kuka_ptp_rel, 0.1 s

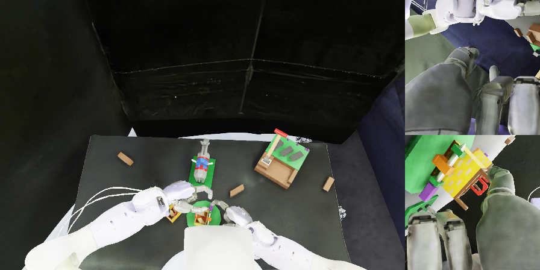R joints 28 -57 19 114 -95 -23 -20, 335 -28 69, 5 79 -60, -99 13 9, 84, tips -53 -55 198, -52 -153 195, -18 -81 94, 4 -77 91, 19 -89 78. L joints 71 -60 1 114 -71 -3 10, 351 6 248, -30 -80 -52, 92 -40 8, 31, tips -44 81 195, -41 120 194, -19 77 97, 5 76 97, 19 85 80. Camera 75 38 1285, 47 -2 -88, -2 -100 1

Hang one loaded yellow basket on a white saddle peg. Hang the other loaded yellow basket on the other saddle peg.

R: GRIP(86.0)
L: PTP_REL {A1 0.97, A2 -0.38, A3 -1.40, A4 -0.38, A5 -5.22, A6 1.26, A7 -0.06}
L: GRIP(34.0)
